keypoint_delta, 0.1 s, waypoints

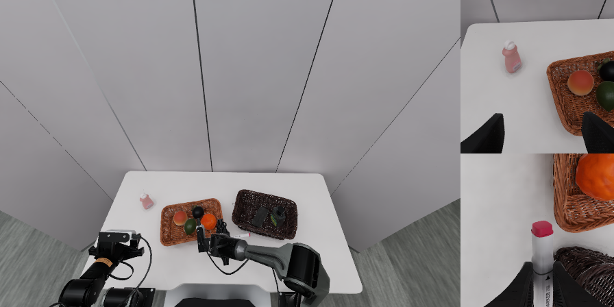R -19 863 275, 7 92 38, -17 -36 92, 16. L -355 719 238, 0 62 79, 100 2 -1, 65. Camera 1000, 0 75 66, 100 -1 0

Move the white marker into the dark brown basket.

R540467530501498496511512468 L501500500495500500504500500
